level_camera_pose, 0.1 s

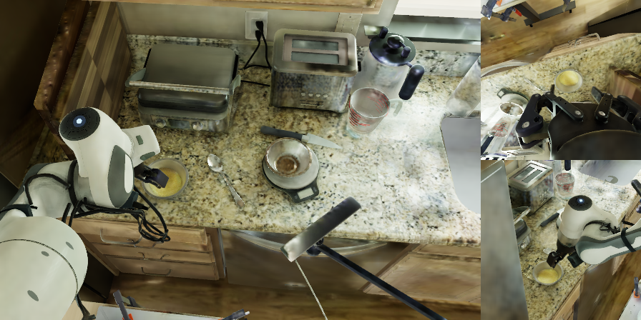R -247 851 456, 8 98 20, -93 0 37, 87. Camera 1040, -1 86 51, 100 1 0
R438713364508598520407500537087

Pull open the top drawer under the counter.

R437714363507598519406500535079
